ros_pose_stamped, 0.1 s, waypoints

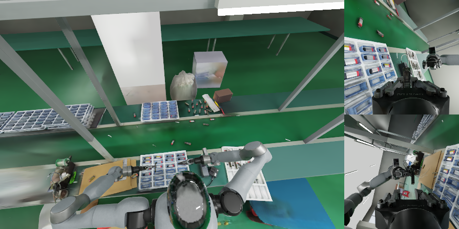R 316 -23 231, -5 100 -2, 24 0 -97, 34. L 325 176 201, 19 -93 -32, -31 -37 88, 16. Camera -65 42 1298, 64 -4 -77, -9 -100 -3
right_pose: {position: {x: 0.3156, y: -0.0229, z: 0.2305}, orientation: {x: -0.705, y: -0.105, z: -0.069, w: 0.698}}
right_gripper: {position: 0.0339}
left_pose: {position: {x: 0.3249, y: 0.1764, z: 0.2006}, orientation: {x: 0.809, y: -0.073, z: 0.169, w: 0.557}}
left_gripper: {position: 0.0163}

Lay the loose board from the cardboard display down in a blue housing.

right_pose: {position: {x: 0.3165, y: -0.0234, z: 0.2313}, orientation: {x: -0.705, y: -0.107, z: -0.070, w: 0.697}}
right_gripper: {position: 0.0338}
left_pose: {position: {x: 0.3238, y: 0.1256, z: 0.2118}, orientation: {x: 0.788, y: -0.057, z: 0.174, w: 0.587}}
left_gripper: {position: 0.0123}
